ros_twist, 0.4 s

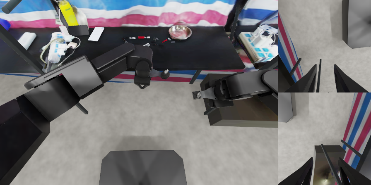R 457 -269 86, 27 3 -96, 96 10 27, 46. L 543 3 65, 0 0 -100, -99 14 0, 32. Base. Camera 219 23 556, 50 0 -87, -1 -100 0

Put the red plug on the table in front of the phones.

right_twist: {linear: {x: 0.000, y: 0.000, z: 0.000}, angular: {x: 0.00, y: 0.00, z: 0.00}}
right_gripper: {position: 0.047}
left_twist: {linear: {x: 0.000, y: 0.000, z: 0.000}, angular: {x: 0.00, y: 0.00, z: 0.00}}
left_gripper: {position: 0.032}
cmd_vel: {linear: {x: 0.051, y: -0.007}, angular: {z: 0.012}}
